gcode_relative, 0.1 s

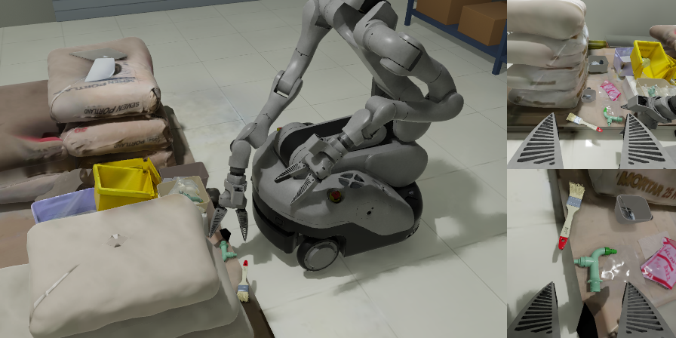R 497 84 21, 28 33 -90, 95 -24 21, 119. L 349 253 309, 78 -3 -62, -1 -100 3, 118. Camera 910 1481 1320, -29 -77 -56, -94 35 0

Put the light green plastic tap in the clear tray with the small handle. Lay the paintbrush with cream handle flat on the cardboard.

T1 G91 G1 X0.0 Y0.0 Z0.0 A0.0 B0.0 C0.0 S119.4
